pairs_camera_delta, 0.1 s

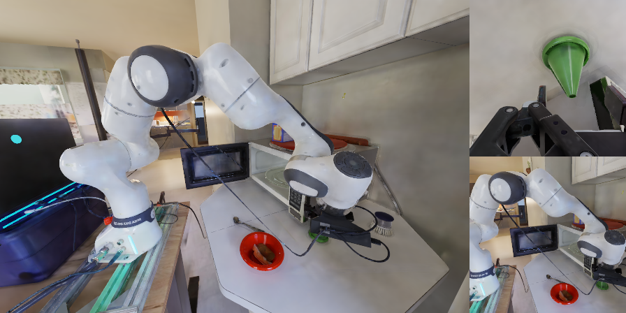R 325 242 555, 22 66 72, -93 -7 35, 64. Camera 493, -4 -96 -28

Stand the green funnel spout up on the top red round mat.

position x=+1 y=+5 z=-1 rotation rx=-1.1 ry=+0.2 rz=+0.5 grip=+1
